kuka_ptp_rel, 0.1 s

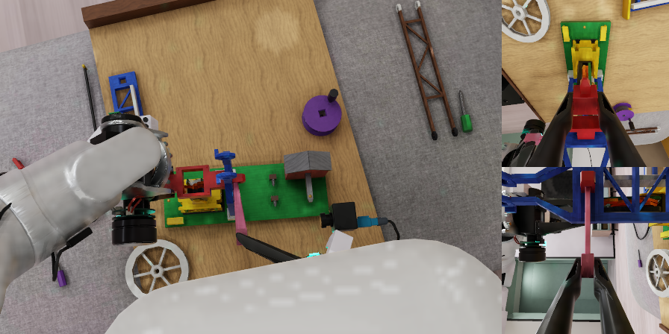R joints -2 -25 47 -19 100 3 2, 203 16 154, 59 80 -2, -1 -2 -100, 9. L joints -109 31 -125 2 100 33 -38, 287 89 160, -3 -20 -98, 99 -12 0, 20. Camera 163 17 781, 19 -4 -98, -20 -98 0

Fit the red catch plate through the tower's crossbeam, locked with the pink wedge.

R: PTP_REL {A1 -0.21, A2 0.05, A3 -0.09, A4 0.16, A5 0.17, A6 -0.05, A7 0.12}
R: GRIP(0.0)
L: GRIP(0.0)
